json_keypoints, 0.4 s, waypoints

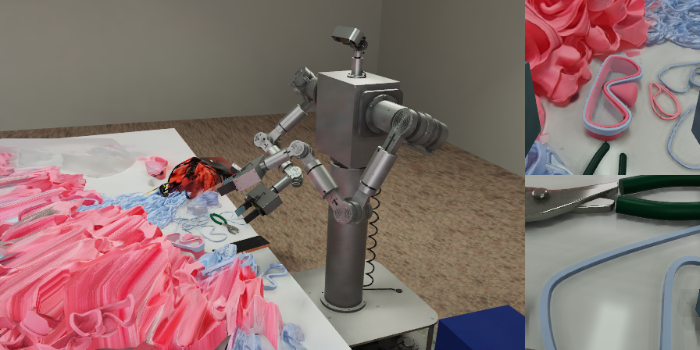R 375 -175 25, 86 13 -50, 15 -99 0, 69. L 514 73 258, 73 -44 -53, -52 -86 -1, 59. Camera 938 1617 883, -32 -88 -34, -94 34 0
{"right": {"points": [272.0, -190.9, 84.9, 368.0, -130.8, 25.3, 381.7, -218.6, 25.1]}, "left": {"points": [426.2, 125.0, 321.2, 493.5, 38.7, 257.9, 534.4, 106.6, 258.4]}}

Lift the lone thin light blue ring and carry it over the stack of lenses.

{"right": {"points": [271.3, -189.5, 79.5, 367.3, -129.0, 20.1, 381.1, -217.7, 19.9]}, "left": {"points": [425.2, 123.6, 323.4, 492.3, 37.2, 259.8, 533.7, 105.8, 260.8]}}
